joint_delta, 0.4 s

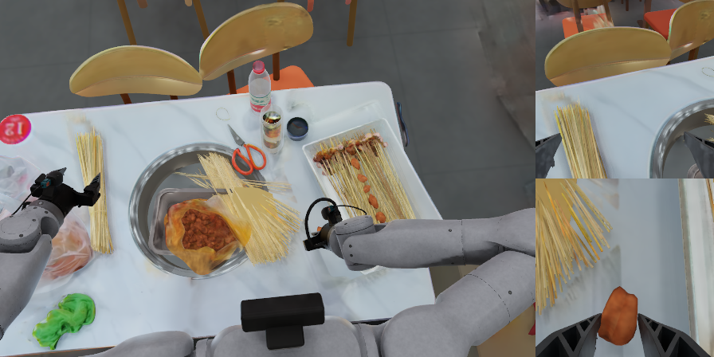R joints -5 -27 -34 -135 121 11 -54, 288 -132 114, 32 15 -94, 24 -97 -7, 24. L joints 76 11 -44 -100 -88 1 -10, 457 430 233, 79 -20 -58, -25 -97 -2, 82. Camera 9 17 1285, 35 -2 -94, -10 -100 -1

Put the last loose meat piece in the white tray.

R535681456494381620613496 L500500500500500500500501
